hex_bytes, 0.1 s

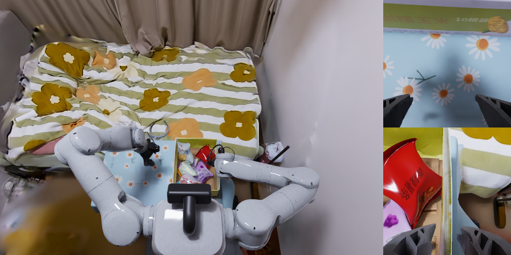R 149 1171 455, 2 91 41, 100 -1 -4, 27. L -208 1162 482, 26 96 0, 0 0 -100, 61. Camera 1311, 0 86 50, 100 0 0

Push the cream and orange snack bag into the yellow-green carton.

81E8007B8800800800A5E80080080080080080034F
